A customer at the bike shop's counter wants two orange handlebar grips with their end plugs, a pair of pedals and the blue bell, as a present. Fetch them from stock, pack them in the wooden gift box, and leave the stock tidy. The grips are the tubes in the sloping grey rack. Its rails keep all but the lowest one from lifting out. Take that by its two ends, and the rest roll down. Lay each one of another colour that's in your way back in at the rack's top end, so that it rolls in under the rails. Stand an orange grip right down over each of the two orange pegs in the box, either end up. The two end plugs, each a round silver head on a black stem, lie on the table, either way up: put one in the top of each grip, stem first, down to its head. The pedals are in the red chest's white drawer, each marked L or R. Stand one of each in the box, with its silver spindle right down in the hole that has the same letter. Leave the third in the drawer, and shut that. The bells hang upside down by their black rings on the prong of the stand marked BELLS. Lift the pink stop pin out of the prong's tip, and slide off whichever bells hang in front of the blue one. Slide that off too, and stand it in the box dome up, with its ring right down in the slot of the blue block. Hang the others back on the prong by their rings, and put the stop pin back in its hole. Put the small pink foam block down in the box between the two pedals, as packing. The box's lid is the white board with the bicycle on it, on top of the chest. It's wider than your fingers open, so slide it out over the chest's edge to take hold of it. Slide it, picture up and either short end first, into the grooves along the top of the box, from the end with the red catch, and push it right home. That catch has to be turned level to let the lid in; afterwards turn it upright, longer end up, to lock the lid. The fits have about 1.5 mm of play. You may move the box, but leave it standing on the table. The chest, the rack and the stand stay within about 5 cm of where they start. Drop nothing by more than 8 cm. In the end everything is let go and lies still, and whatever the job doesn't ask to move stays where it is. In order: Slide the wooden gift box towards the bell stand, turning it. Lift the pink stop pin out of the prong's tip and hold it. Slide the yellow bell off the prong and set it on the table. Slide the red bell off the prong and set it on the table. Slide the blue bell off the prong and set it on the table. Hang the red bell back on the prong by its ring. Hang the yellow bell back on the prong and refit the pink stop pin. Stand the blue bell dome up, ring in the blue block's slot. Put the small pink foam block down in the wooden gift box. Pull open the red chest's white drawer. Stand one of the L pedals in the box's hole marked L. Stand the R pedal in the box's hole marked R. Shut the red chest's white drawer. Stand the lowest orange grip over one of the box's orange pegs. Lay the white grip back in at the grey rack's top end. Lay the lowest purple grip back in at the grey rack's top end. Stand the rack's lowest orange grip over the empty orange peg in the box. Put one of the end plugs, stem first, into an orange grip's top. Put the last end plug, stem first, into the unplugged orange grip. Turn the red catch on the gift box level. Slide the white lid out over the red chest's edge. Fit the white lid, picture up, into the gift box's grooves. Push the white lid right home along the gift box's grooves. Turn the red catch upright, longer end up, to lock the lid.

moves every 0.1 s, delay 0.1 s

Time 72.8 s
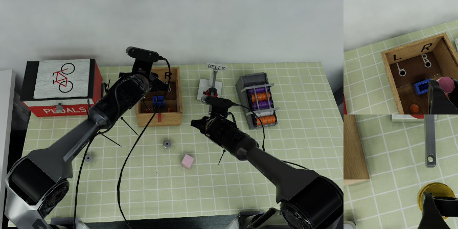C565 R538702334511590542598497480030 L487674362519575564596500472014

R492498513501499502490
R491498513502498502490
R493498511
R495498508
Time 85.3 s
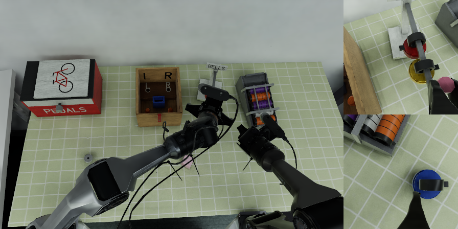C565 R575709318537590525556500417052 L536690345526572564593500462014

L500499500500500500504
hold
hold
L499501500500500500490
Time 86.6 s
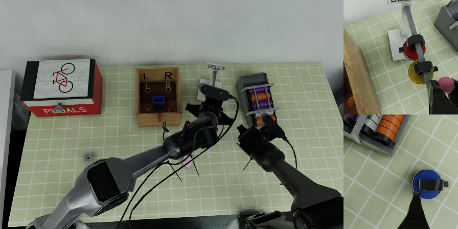C565 R575709318537590525556500417052 L537689345527571565593499462014

L500513500
L500512500499500501490
L500512500499500501504
L500514500
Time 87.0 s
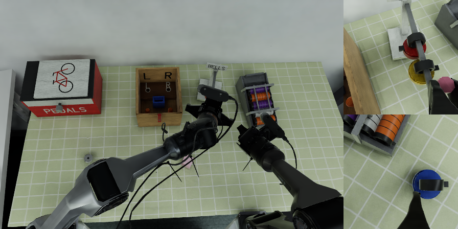C565 R575709318537590525556500417052 L537691345527571565593499462014

L500514500
L500516500499500501490
L500518500
L500518501499500502504
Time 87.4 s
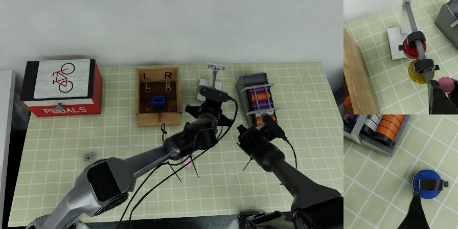C565 R575709318537590525556500417052 L537692345527571565593498463014

L500518501
L499518500
L499515500
L500513500
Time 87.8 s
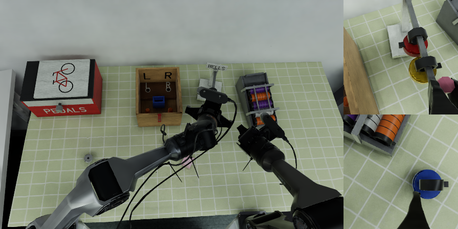C565 R575709318537590525556500417052 L537694345527571565593499463014

L500511500
L499511500
L500510500
L500510500
L499510500
L499510500
L499510500
L500510500
L499510500
L499508500
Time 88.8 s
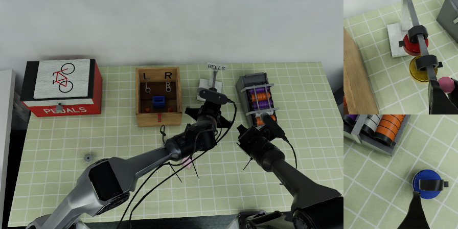C565 R575709318537590525556500417052 L537695345527571565593499463014

L500507500
L500506500
L500506500500501501490
L500506500500501501504
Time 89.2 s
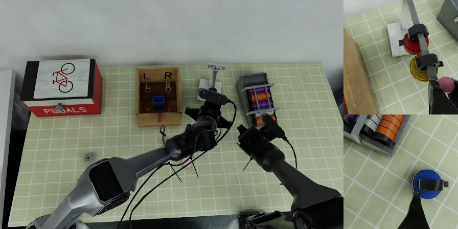C565 R575709318537590525556500417052 L537696345527572565593499463014

L499506500
L499505500
L499505500
L499504501
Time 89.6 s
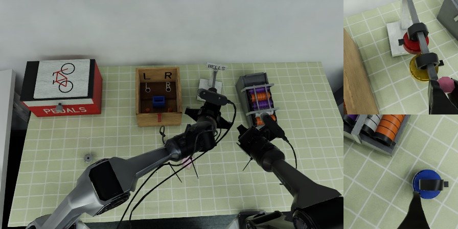C565 R575709318537590525556500417052 L537697345527572565593500462014

L499504501
L499504501
L499504501
L499504501
L499504501
R502507502 L499503500499500500523
R504513504500499500500 L499503500499500500523
R506518505 L500502500500500500514
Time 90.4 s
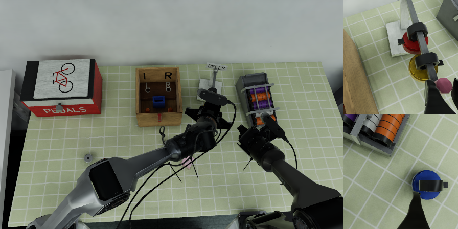C565 R576709318537590525556500417052 L537697344527572564592499462022

R506521505
R506521505
R506519504
R505516503 L496493493
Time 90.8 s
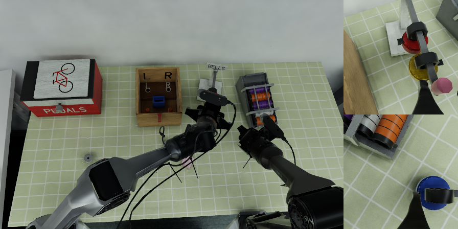C565 R578715321536590526557501418052 L537697344527572564592499462035

R505513502 L492485485
R503509500 L479480484495498500540
R501506499 L469476484490496500540
R500505498 L473482489491496500526
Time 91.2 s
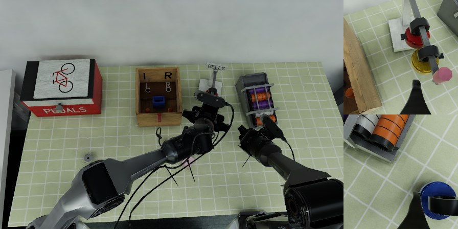C565 R579718322536590527557502418052 L533694341527573563593499462059

R500504498 L467490493487496500507
R500504498 L461496495483496499500
R500504498 L465498496484496499500
R500504498498499499467 L465494492483497497500
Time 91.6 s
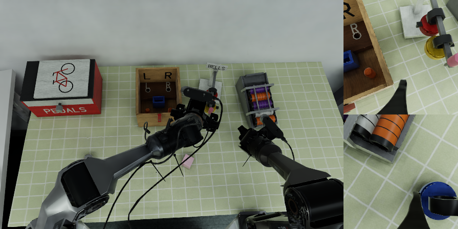C565 R579718322536589527557502418052 L523690339525580554594492467076

R500504498498499499467 L463491488481497495500
R500503499498499500480 L473492487485499496500
R500503499499500500490 L474489484484499494500
R500503499499500500490 L472486481483500492500
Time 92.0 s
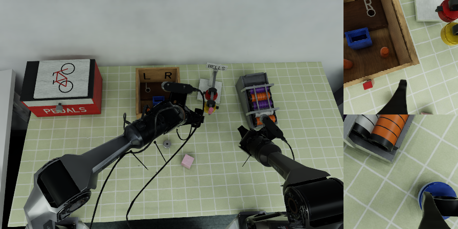C565 R579718322536589526557501418030 L513688337528587541595482474076

R500503499499500500490 L472480474480502488500
R500503499 L473475473480502485500
R500503498 L478470472482503482500
R500503498 L482467470484504480500
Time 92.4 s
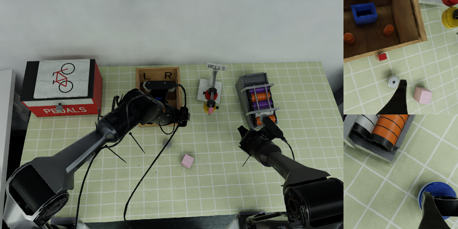C565 R579718322536589526557501418030 L504682330539589524591465479076

R498491498499500501490 L486463471487504478500
R496478497499500502490 L488460472489504477500
R483474496499501509490 L491457473491504477500
R471475496500503515490 L492455475493505476500
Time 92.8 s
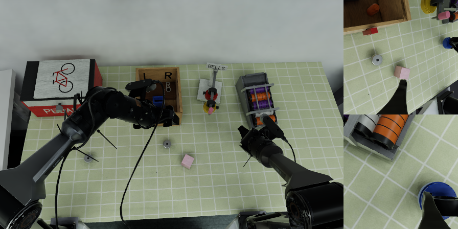C565 R578715321534590526557502418030 L498671323559579513580442484076

R475484497500502513490 L496467481496504483500
R470487497501502515490 L497466482498504482500
R464486498502501518490 L496463482499503481500
R469488500502500515490 L496468485499503484500
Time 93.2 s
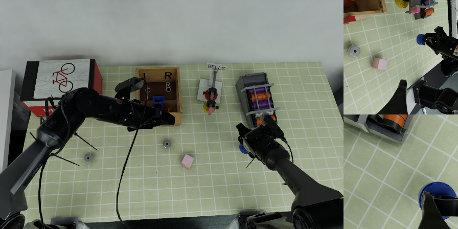C565 R570711319521595525553511416030 L496660318574566509567427486076

R465485501503499516490 L496463485501503482500
R462482502504499518490 L495459484502503480500
R468483502504499515490 L496466486502503483500
R465481503505498516490 L495463486503502482500
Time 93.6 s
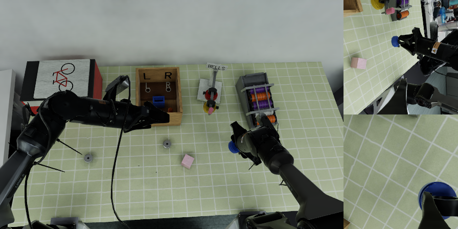C565 R560707319504596527549522416030 L494650315585551510553416484076

R462478503505497517490 L493460486504502481500
R467479503505497515490 L494465488504502484500
R464474504506497517490 L493460487506502482500
R460470504507496519490 L490456486507501480500
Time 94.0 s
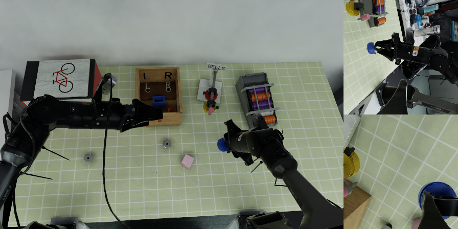C565 R551702318488595530545532417030 L491640313592536514538410481076

R455463504509495522490 L490454486508500478500
R452458504510495523490 L493454486509500479500
R456456503510495522490 L504465490507500484500
R460456503510496521490 L514476494505501489500
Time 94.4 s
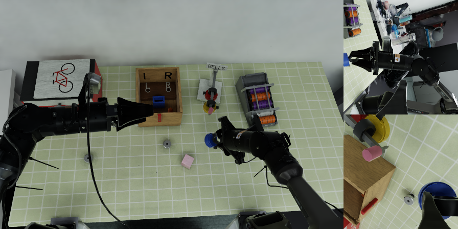C565 R539693319467587537539548421030 L489628310597517518521406474076

R469463502509496517490 L516485497503501493500
R470462501509496516490 L515491499502501495500
R470459501510496516490 L513494500502501496500
R473461501509496515490 L511494500501501497500
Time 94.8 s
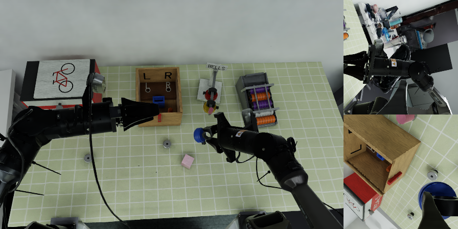C565 R529684319451577542531560426030 L493625309598511518516406471076

R475458501510496516490 L507494500
R475454500511496516490 L504494500
R477457500510496515490 L503493499
R478454499511497515490 L503493499
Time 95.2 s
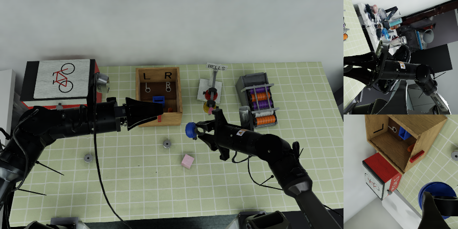C565 R522673319439564546522570432030 L494625310598510519515406471076

R478452497511496516490 L503493498501501497500
R481454497511497515490 L502493499
R483451496512497516490 L502493499
R483448494512497516490 L502493498
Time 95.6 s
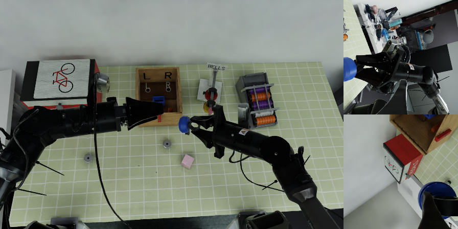C565 R517662318429550549513578439030 L495625310598510519515406471076

R486451495511497515490 L502493498
R487449494512497515490 L502493498
R489447492512498516490 L502494498
R490451491511498515490 L502494498
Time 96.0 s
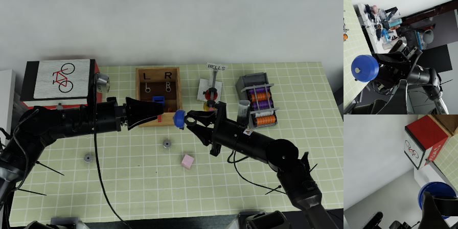C565 R513652317422537551503584445030 L495625310598510519515406471076

R492452491511498514490 L502495498
R494456492510498513490 L502496498
R495459492510499512490 L502496498
R496467493508499509490 L502496499
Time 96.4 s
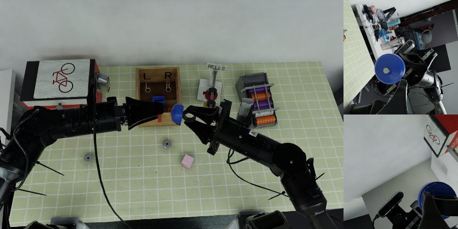C565 R511639315417519553491588453030 L495624310598509519514405471076

R497470493507499508490 L501498500
R498473494506499507490 L501498500
R499474494506499507490 L501498500
R499475494506499506490
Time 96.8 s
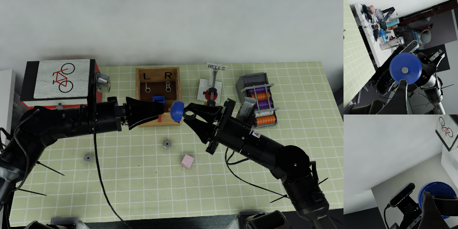C565 R511634314416511553485589457030 L495624310598508518513405470076

R499476494506499505490 L500498500
R498480495505499504490
R498480495505499505490
R499480494505499505490
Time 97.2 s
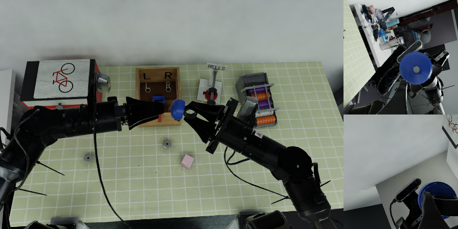C565 R510631313416508553482589459030 L495624310598508518513405470076

R499480494505499505490
R499483495504499504490
R499486496503499503490
R499487496503499502490
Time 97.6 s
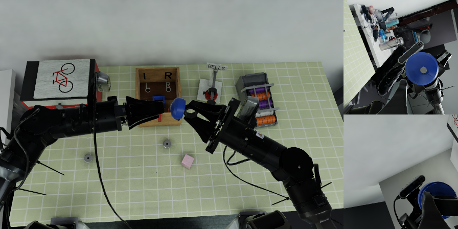C565 R510629312416505554480590460030 L495624310598508518513405470076

R499487496503499502490
R499487496503499502490
R499487497503499502490
R499487497503499502490
R499488496503499502490
R499488497503499502490
R499489497503500502490
R499489497503500502490
R499489497503500502490
R499489497503499502490
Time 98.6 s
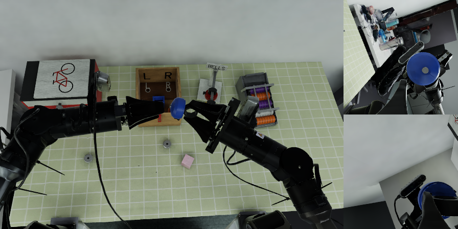C565 R510628312416504554480590461030 L495623310598508518513405470076

R499489496503499502490
R499489496503499502490
R499489497502499502490
R499489497502499502490
R499489497502499502490
R500489497503499502490
R499489497503499502490
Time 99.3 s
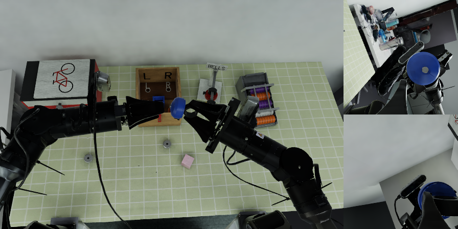C565 R510628312416504554479590461030 L495623310598508518513405470076

R499489497503499502490
R499489496503499502490
R499489496502499502490
R499489497502499502490
R499489497502499502490
R499489496503499502490 L506502502
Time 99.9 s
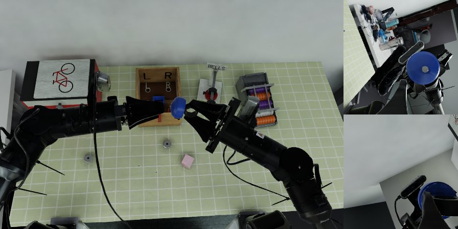C565 R510628313416504554479590461030 L495623310598508518513405470076

R499489496503499502490 L512505505
R499489497503499502490 L515505507
R499489497503499502490 L515504507
R499489496503499502490 L511502506
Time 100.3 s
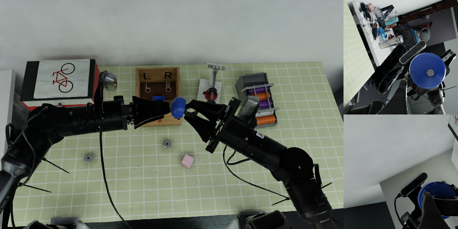C565 R511628313416504554479590461030 L499625310598508517513405470076

R499489496503499502490 L509501504
R499489497502499502490 L509501504
R499489497502499502490 L509501503
R499489496502499502490 L508500503
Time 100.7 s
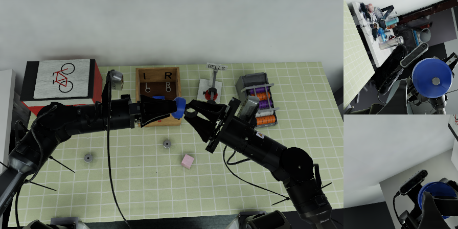C565 R511628313416504554479590461030 L502625311598508517513405470076

R499489496503499502490 L507500503
R499489497503499502490 L507500503
R499489497503499502490 L505500502
R499489496503499502490 L503500502
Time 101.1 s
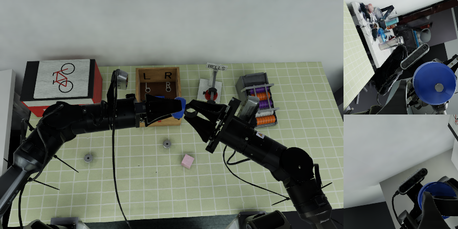C565 R511628313416504554479590461030 L504626312598508517513405470076

R499489496503499502490 L501500502
R499489496503499502490
R499489497503499502490 L501500502499499499461
R499489497502499502490 L501500502499499499461
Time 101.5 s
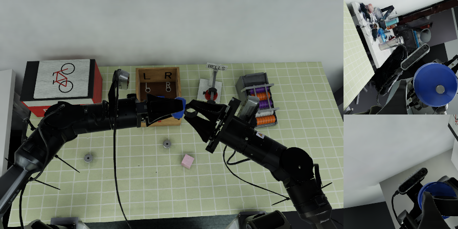C565 R511628313416504554479590461030 L504626312598508517512405470069

R499489496502499502490 L501500501500499500475
R499492497 L500498500500499500493
R498492497 L500498500500499500492
R498492497 L500498500500499500492
R499492497 L500498500
R499492497 L500498500
R499492497 L500498499
R498492497 L500498499
R498492497 L500498499
R499492497 L500498499
R499492497 L500498499
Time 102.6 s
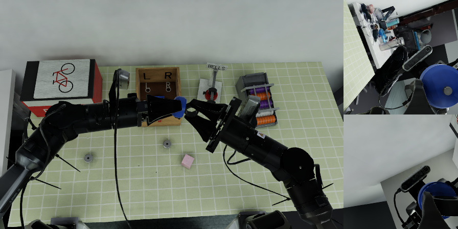C565 R511627312416503554479590462030 L505626313598508518513405471045

R498492497
R498492497
R498492497
R499492497
R499493497
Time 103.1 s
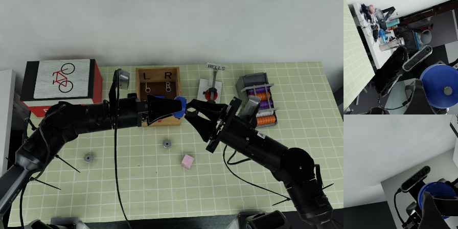C565 R511627312416503554478590462030 L505626313598508518513405471045

R498493497
R498493497
R498493497
R498493497
R499493498
R499493498
R499494498
R498494498
R499494498
R499495498
R499495498
R499495498
R499495498
R499495498502499501523
R499495498502499501523
R499495498501499501516
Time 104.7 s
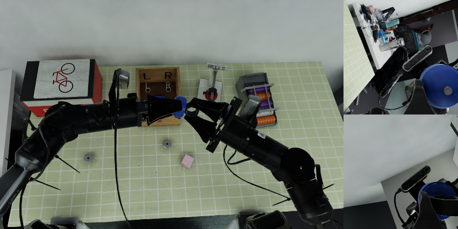C565 R511627312416503554478590462036 L505626313598508518513405471045

R499495498
R499495498
R499496498
R498496497
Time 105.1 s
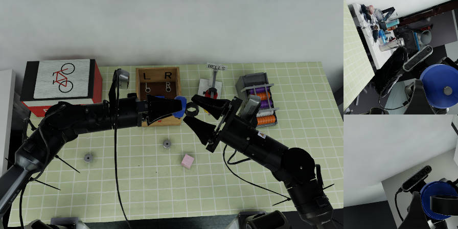C565 R511626312416502554478590462051 L505626313598508518513405471045

R509497490
R520497483
R529506481502499497500
R530516481502498492500
R518530492502497486513 L493504501501501502490
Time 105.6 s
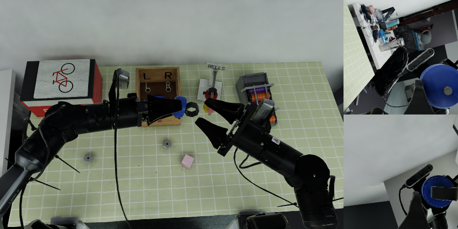C565 R517625310417501556477590464051 L505626313598508518513405471045

R506538502504496482513 L487508502502502505490
R499531505504497485507 L487508501502502505490
R500534511505498483500 L496519505504504511490
R500539514505497481500 L505528510506505517490
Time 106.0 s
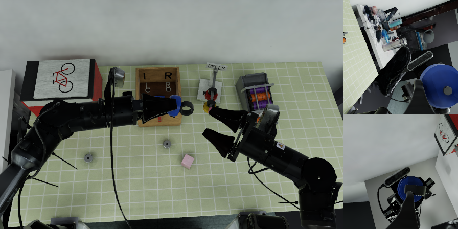C565 R521633308416512553493595469064 L502627314598510518515406470045

R500532512503498485500 L506524509505505515490
R500534511504497484500 L507531514505505517490
R499537511505496482500 L508535516506505519490
R499542511506494479500 L508541520507505522490
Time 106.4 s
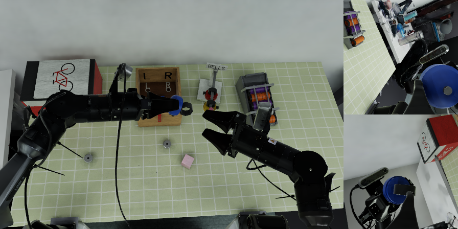C565 R521643311418523552510596474064 L503633317596523516527411464045

R499545510506493478500 L506544522507505523490
R500533507505495485500 L503533516504504517490
R499531505505494485500 L501532517505504517490
R499532505506493484500 L501534519506504518490
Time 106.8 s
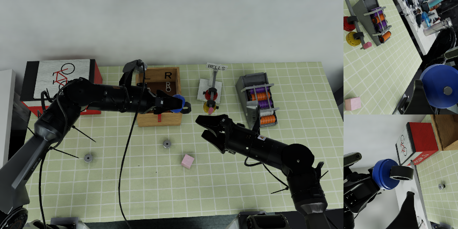C565 R521656313421538548534593483064 L504646325589544514545423456045

R499527504504494487500 L501528516505503515490
R500529503505493486500 L499531519505502517490
R500531502505492484500 L497533522506502518490
R500527501504493486500 L497528519505502516490
